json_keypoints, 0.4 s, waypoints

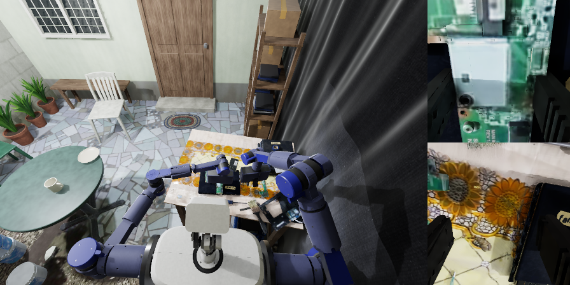R 438 -213 146, 0 -1 -100, -18 98 -1, 42. L 474 -29 43, 0 1 -100, 1 -100 -1, 36. Camera -108 -26 1096, 67 4 -74, 5 -100 0
{"right": {"points": [437.3, -211.7, 266.4, 443.1, -243.0, 146.7, 432.2, -182.4, 146.2]}, "left": {"points": [474.0, -30.4, 162.7, 474.2, -57.5, 42.4, 473.7, -1.3, 42.9]}}

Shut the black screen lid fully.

{"right": {"points": [436.8, -209.9, 265.6, 442.6, -241.3, 145.7, 431.9, -179.9, 145.4]}, "left": {"points": [473.7, -29.9, 162.6, 473.8, -65.5, 42.4, 473.7, 7.0, 42.8]}}
